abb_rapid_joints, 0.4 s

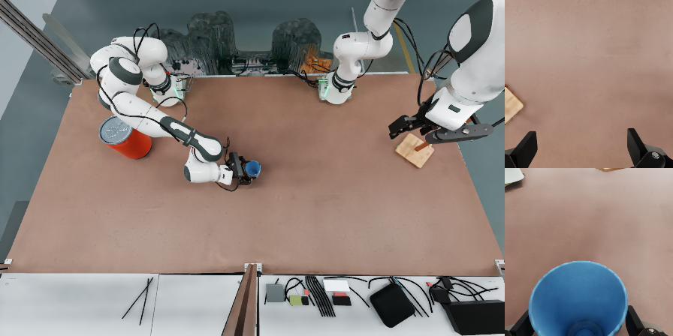R joints -4 62 47 -95 30 149 -109, 511 12 73, -23 79 -57, 96 28 0, 89. L joints -2 1 -5 -86 4 85 -11, 546 496 502, -1 6 -100, 9 -99 -7, 89. Camera 854 33 1067, -34 -2 -94, 0 100 -2
T_ROB_R: MoveAbsJ [-4.0,61.5,47.3,-95.5,29.6,149.0,-109.4], vmax, fine, tool0;
T_ROB_R: g_MoveTo 88.8;
T_ROB_L: MoveAbsJ [-1.5,1.2,-5.4,-85.9,4.1,85.0,-10.9], vmax, fine, tool0;
T_ROB_L: g_MoveTo 88.8;

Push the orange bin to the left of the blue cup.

T_ROB_R: MoveAbsJ [-9.1,57.5,48.5,-99.2,29.6,146.5,-109.7], vmax, fine, tool0;
